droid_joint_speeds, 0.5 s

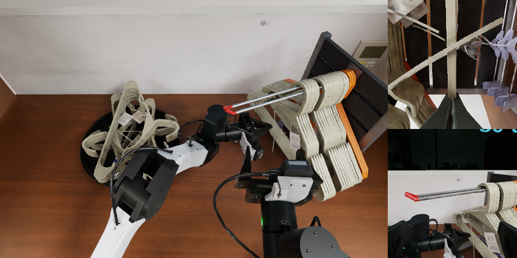R joints 55 37 30 22 58 -12, 244 -152 364, 99 -6 14, -6 -100 0, 95. L joints -35 145 104 38 44 90, 468 -224 156, 19 -98 -4, -5 3 -100, 4. Camera -7 -7 779, 60 2 -80, 1 -100 -1

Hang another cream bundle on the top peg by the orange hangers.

[0.00, 0.00, 0.00, 0.00, 0.00, 0.00, 0.00, -0.04, 0.14, 0.22, -0.08, -0.04, 0.00, 1.00]
